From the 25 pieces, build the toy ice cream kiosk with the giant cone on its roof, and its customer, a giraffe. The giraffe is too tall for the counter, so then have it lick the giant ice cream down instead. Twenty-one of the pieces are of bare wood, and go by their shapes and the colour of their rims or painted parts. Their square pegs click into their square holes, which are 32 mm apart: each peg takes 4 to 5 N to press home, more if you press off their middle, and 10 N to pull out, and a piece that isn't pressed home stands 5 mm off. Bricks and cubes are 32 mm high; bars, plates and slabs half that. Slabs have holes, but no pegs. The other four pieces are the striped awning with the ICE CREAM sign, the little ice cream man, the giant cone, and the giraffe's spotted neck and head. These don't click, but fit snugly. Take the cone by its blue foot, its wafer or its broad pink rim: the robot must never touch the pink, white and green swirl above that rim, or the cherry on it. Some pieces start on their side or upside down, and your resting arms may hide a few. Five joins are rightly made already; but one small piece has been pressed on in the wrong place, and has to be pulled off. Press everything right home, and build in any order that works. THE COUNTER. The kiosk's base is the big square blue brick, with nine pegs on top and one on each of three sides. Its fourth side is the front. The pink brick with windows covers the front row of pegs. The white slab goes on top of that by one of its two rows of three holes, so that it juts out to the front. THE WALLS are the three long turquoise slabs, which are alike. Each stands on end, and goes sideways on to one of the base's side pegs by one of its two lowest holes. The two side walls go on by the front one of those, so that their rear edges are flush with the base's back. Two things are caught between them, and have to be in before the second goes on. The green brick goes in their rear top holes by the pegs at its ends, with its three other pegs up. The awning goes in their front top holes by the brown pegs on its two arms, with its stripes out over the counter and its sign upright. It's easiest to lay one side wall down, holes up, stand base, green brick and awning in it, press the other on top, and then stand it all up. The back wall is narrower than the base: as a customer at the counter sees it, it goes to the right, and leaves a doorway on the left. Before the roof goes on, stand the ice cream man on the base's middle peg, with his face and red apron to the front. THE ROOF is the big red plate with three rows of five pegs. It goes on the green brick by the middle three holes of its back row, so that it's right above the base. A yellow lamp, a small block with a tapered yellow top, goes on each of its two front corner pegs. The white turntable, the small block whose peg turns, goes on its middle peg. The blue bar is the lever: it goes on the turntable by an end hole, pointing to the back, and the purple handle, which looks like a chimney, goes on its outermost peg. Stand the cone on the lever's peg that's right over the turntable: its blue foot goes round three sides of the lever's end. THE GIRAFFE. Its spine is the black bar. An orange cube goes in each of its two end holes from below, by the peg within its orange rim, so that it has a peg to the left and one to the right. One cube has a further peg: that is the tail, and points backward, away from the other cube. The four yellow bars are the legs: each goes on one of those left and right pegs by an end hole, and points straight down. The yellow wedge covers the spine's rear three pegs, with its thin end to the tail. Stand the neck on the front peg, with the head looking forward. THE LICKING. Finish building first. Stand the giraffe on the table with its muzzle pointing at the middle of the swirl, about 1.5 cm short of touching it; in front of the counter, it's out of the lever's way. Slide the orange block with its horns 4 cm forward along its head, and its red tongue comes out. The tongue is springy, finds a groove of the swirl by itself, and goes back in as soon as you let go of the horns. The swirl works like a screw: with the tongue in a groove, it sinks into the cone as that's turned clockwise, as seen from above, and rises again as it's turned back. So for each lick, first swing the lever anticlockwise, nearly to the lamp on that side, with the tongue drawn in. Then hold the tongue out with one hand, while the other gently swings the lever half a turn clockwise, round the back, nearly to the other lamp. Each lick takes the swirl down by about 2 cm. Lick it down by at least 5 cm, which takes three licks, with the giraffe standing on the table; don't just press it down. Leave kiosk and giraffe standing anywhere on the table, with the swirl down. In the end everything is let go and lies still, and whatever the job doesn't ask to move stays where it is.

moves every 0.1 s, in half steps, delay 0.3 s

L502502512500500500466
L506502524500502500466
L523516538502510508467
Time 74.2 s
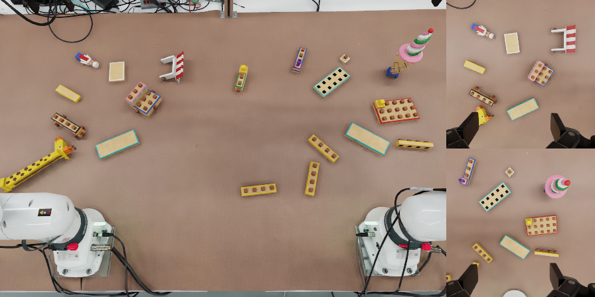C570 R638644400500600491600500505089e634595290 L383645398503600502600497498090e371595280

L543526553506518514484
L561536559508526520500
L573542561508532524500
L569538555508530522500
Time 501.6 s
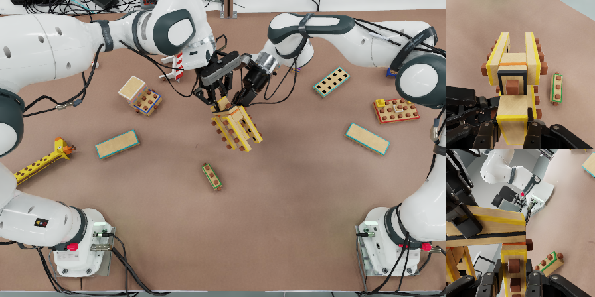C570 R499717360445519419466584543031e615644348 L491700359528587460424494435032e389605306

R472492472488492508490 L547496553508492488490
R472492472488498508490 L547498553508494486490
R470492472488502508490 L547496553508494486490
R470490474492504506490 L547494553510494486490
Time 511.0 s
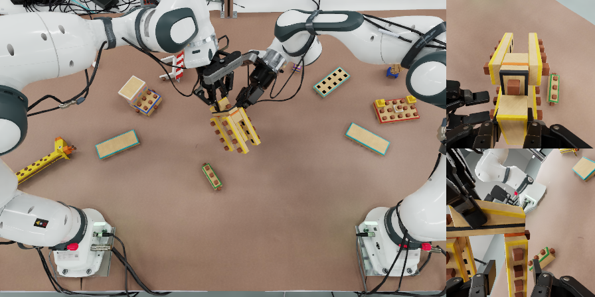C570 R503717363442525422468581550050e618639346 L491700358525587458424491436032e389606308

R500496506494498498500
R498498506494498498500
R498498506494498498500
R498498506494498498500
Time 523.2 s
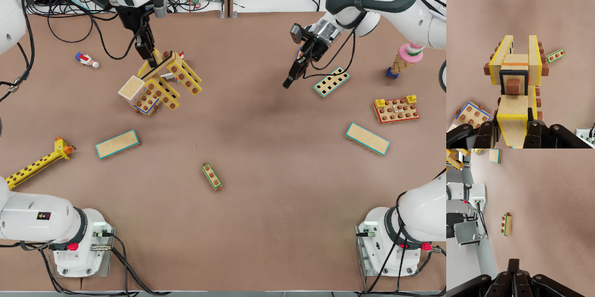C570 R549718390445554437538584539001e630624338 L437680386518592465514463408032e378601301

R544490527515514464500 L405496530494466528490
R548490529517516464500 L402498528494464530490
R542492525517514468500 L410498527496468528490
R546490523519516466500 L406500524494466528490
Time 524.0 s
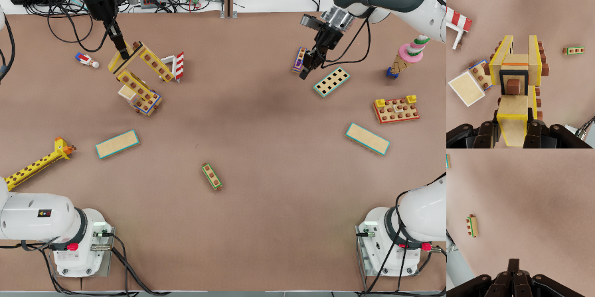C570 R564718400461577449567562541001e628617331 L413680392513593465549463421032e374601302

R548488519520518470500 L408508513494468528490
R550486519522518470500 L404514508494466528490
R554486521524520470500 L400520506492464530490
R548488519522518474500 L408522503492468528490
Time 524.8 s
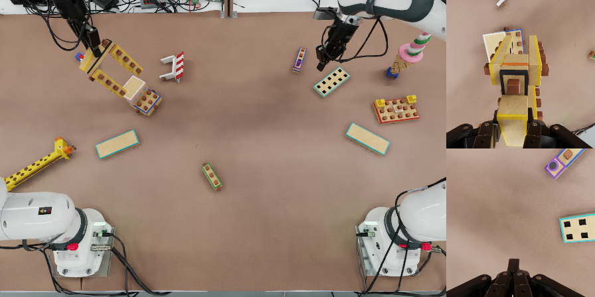C570 R580718408479593469587533538001e627609322 L389684395509593465577471443032e370601303

R554484519528522476500 L404540502494464530490
R550484517526520480500 L412540505494468530490
R544482513524518482500 L412548511494468528490
R538482511522516486500 L410556517494466530490
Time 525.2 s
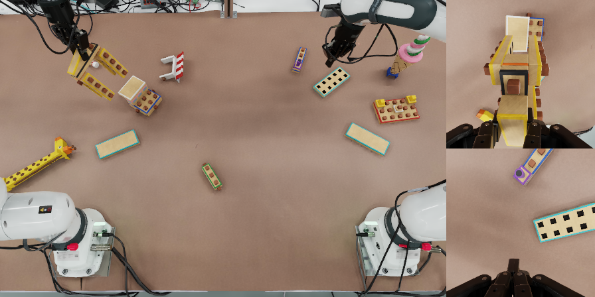C570 R589718413488597481593518533001e627607317 L377687394507593463588476458032e369601303

R530484508520514488500 L416556521494468528490
R524484504518512490500 L416564525494468528490
R518484502514510492500 L416570527494470530490
R514484502514508492500 L414576529494468530490
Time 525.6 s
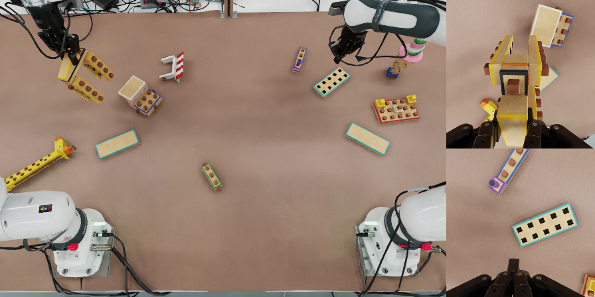C570 R596717416495599491596508527001e627604314 L367693393506592462595483474032e367602304

R512484502512508494500 L420582529492468530490
R508484500512508496500 L426580527492470528490
R506484498510506498500 L438568525492478526490
R502484496508504498500 L448558523494484522490
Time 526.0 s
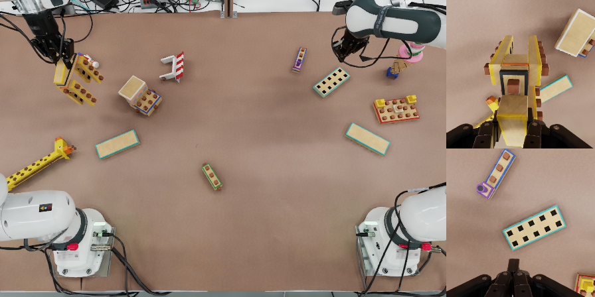C570 R599717417498600496597503525001e627603312 L357702395504592461599491489032e365604309

R500484496508504498500 L456548523496490520490
R498484496506504498500 L460542523496492518490
R498484496506504498500 L464532521496496518490
R498484496506504498500 L466530519496496516490
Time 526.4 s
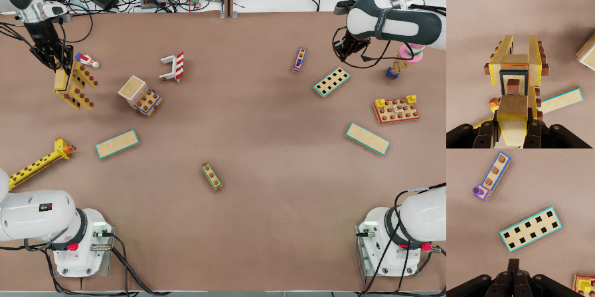C570 R600717418499600497597502524001e627603312 L352711396504591459600496499032e363607313

R498484496506504498500 L468528519496498516490
R498484494506504498500 L468528519496498516490
R496484494506504498500 L468526517496500514490
R496484494506504500500 L470526518496500514490
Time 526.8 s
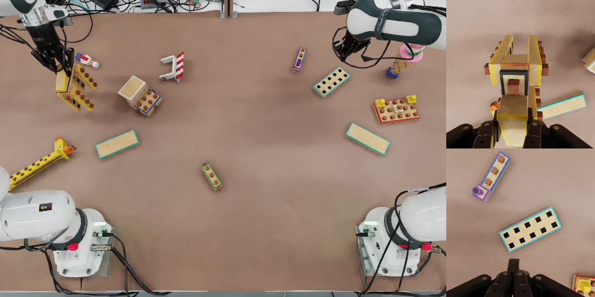C570 R600717418499600497597502523001e627603312 L350714397504591459600497501032e363608315

R498484494506504500500 L470528516498500514490
R498484496506504500500 L472526516498500514490
R498484496506504500500 L474524514496500514490
R496484496506504500500 L474520512496500514490
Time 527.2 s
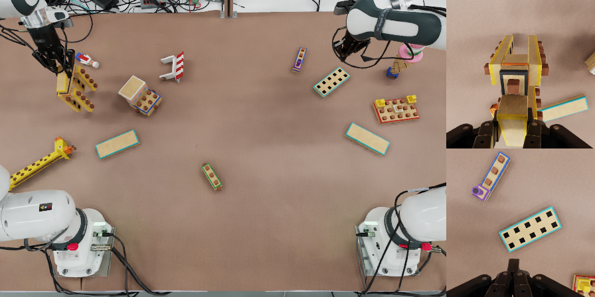C570 R600717418499600497597502523001e627603312 L349717397504591459600497502032e362609316

R496484496506502500500 L474516510496500514490
R496484496506502500500 L474514512496500514490
R496484496506502500500 L474514512496500514490
R496484494506502500500 L474514512496500514490
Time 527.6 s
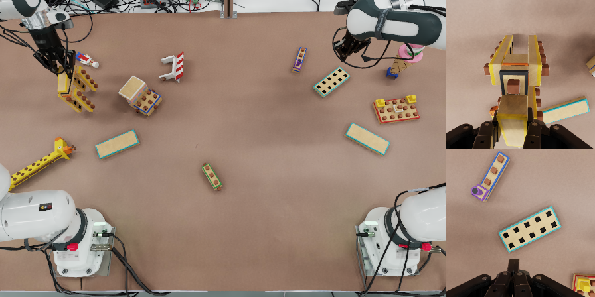C570 R600717418499600497597502523001e627603311 L349718398504591459600497502032e362609317

R496484496506502500500 L474514512496500514490
R496484494506504500500 L474514512496500514490
R496488494 L480512512498500512490
R498490496 L488508512498500508490
R498492496 L496502510
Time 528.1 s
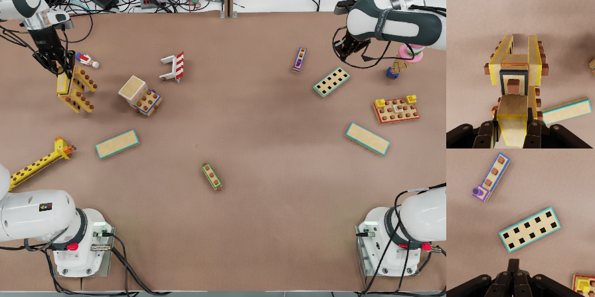C570 R600717418499600498597501523001e627603311 L347719397501591458600499502032e362610317

R498492496 L500498508
R496490496 L500494504
R496490496 L500494504
R496490496 L500494502
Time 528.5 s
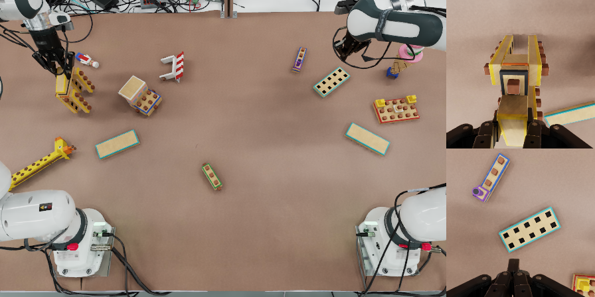C570 R600717417499600499597501523001e627603310 L346720399500591458600501502032e362611319

R496490496 L500494502
R496490498 L500496500
R496490496 L500496500
R498494496 L500496500
R500496498 L500496500
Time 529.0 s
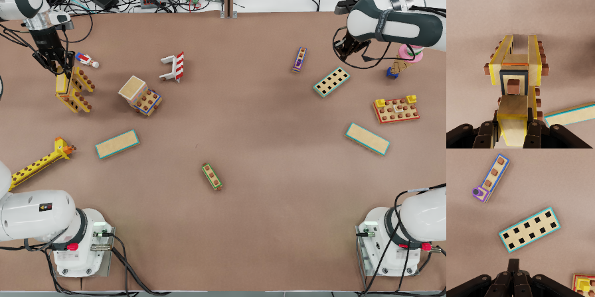C570 R600716417499600499597501522001e627602310 L346720399499591458600502502032e362611319

L500496500
L500496500
hold
hold
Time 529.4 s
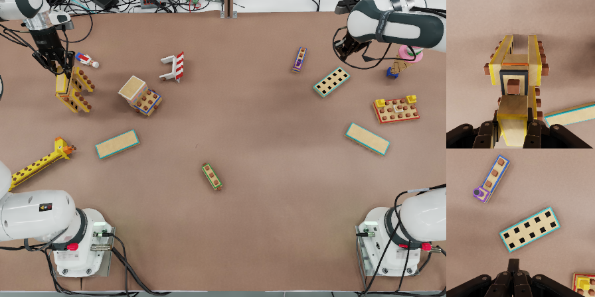C570 R600715417499600500598501522001e627602309 L346720399499591458600502502032e362611319

hold
hold
hold
hold
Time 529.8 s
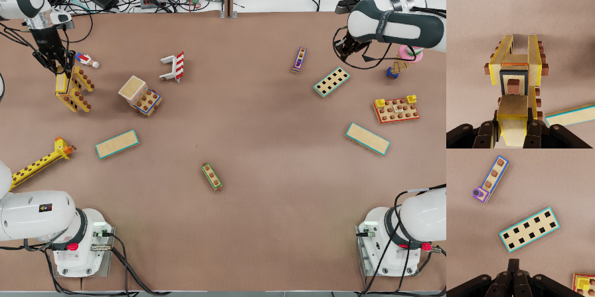C570 R600715417499600500598501522001e627602309 L346720399498591458600503502032e363611319

hold
hold
hold
hold
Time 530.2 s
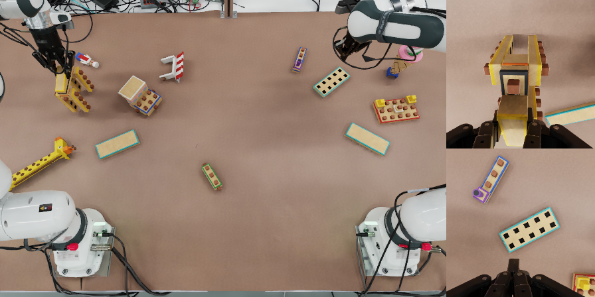C570 R600715417499600501598501522001e627602309 L346720399498590457600503502032e363611320

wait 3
R498506500500504500500 L500508502
R500510502500508500500 L500518502
R502520504500518500540 L500522502
R504528506498524500540 L500526504
R506540508498534500540 L500524506
R508550514498540500540 L500522508
R508560518498546500540 L500518508
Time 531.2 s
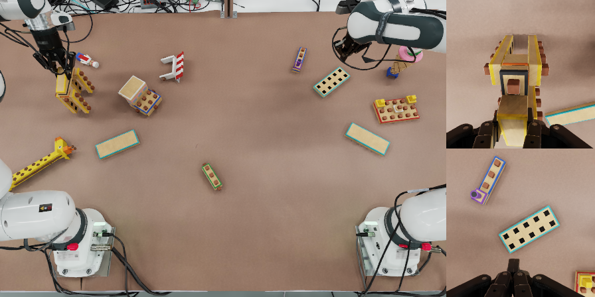C570 R600716417499600501599501514014e627602309 L346722398498590456600503502032e362612320

R508564520498546500540 L500514508
R508566520498548500534 L500512508
R508564520498548500521 L500510506
R508564520498548500508 L500510506
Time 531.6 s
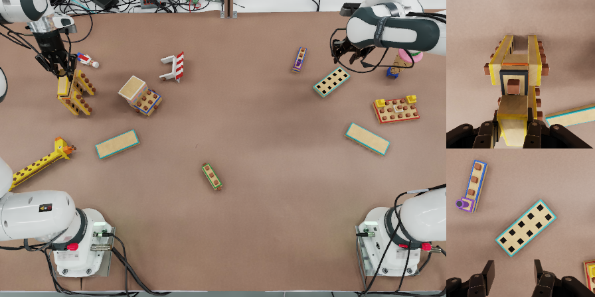C570 R602722417499600501600501491066e627603311 L346724398498590455600503502032e362613321

R508562520498548500500 L500510506
R506562518498548500500 L500510506
R506562518498548500500 L500512506
R504562518498548500500 L500510506
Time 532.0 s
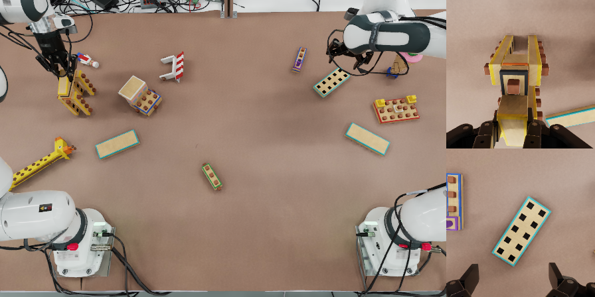C570 R604730419499600501594501466088e626606316 L346724399498590456600503502032e362613322

R504562518498548500500 L500510502
R504562520498548500500 L500508500504500500518
R504560520498548500500 L500506500504500500518
R502556520498542500500 L500502502504500500518
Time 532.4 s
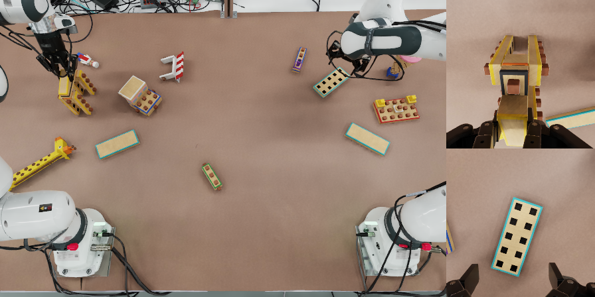C570 R605738420500600500582501443088e625608320 L346725399498590456600503501032e362613322

R500554520500534500500 L500498504504500500511
R500552520500520500500 L500490506
R498554520498510502500 L500482510
R498548516 L502472512
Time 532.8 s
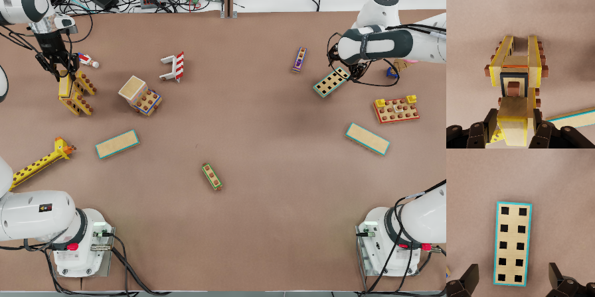C570 R606745420500600501567500425088e624611323 L346725399498590456600503501050e362613322

R498540516 L502466512
R496530518 L504466510
R496522518 L504468508
R496516516 L506474506
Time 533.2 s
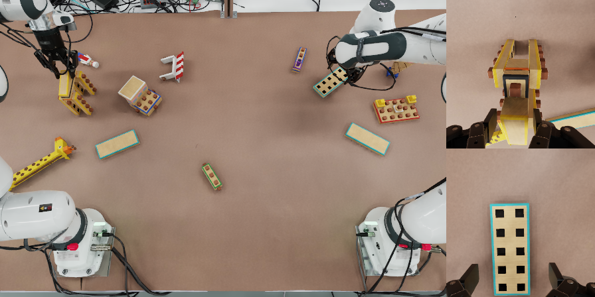C570 R607750420499600500563501422088e623613326 L346722402498591458600503502050e362613322

R496514516 L506478504
R496514514 L506482502
R496516514 L506482502
R496516514 L506484502
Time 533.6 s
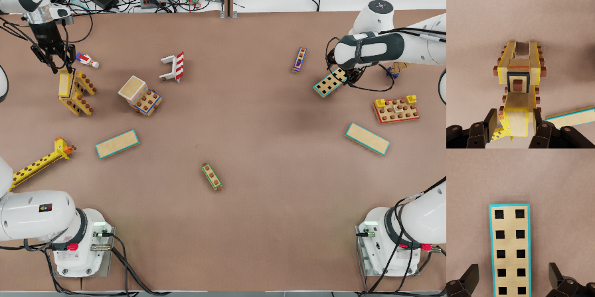C570 R606751421499600500563501422088e623613326 L346718404498591458600503502050e362613322

R496516514 L506490502
R496516514 L506494500
R496516514 L506500498
R498514512 L506502496
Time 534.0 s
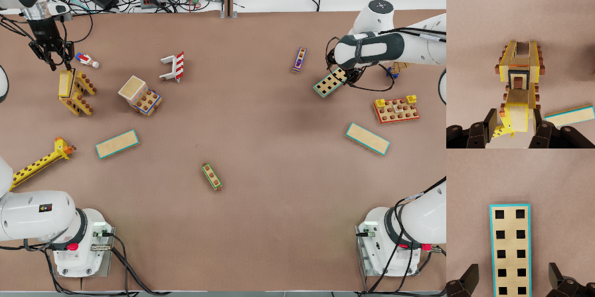C570 R606751421499600500563501422088e623614327 L346715405498591458600503502050e362613322

R498512508 L506502496
R498506504 L506502496
L506502496
L506502496
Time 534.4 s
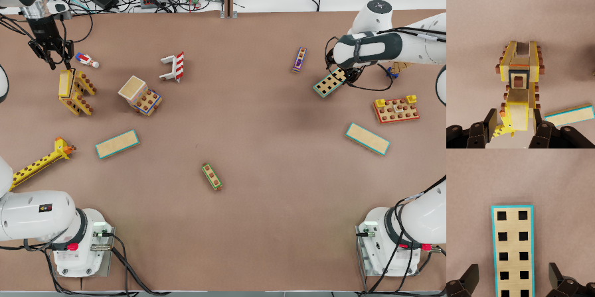C570 R606753422499600500563501422088e623615328 L346715405498591458600504502050e363613322

R500496498 L506502498
R500496498 L504502498
R500498496 L504502500
R500498496 L502502500
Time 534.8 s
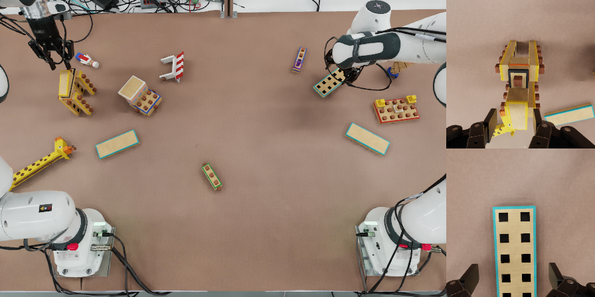C570 R606753423499600500563501422088e622616329 L346715405498591458600503502050e363613322

R500498496 L502502500
R500498496 L502502500
R500498496 L502502500
R500498496 L502502500
R500498496
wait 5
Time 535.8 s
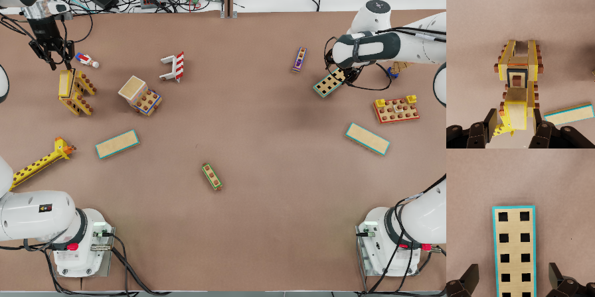C570 R606753423499600500563500422088e622616329 L346715404498591458600503501050e363613322

hold
R502508500
R504520500
R502532500
R502540500
R500544502
R498540506
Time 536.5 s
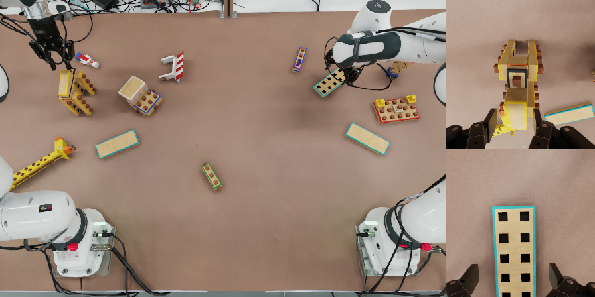C570 R606753423499600499563500422088e623616329 L346715404498591458600503502050e363613322

R498536510
R498534512
R498530512
R498530512
